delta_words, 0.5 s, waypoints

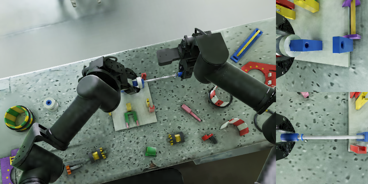R 182 957 397, -3 100 -1, -21 1 98, 18. L -12 963 354, 49 87 12, -21 -1 98, 43. Camera 1018, 0 95 31, 100 0 0

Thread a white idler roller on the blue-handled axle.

R left 14 near 3 tipaway 0 close 18 L right 0 tipaway 0 close 43
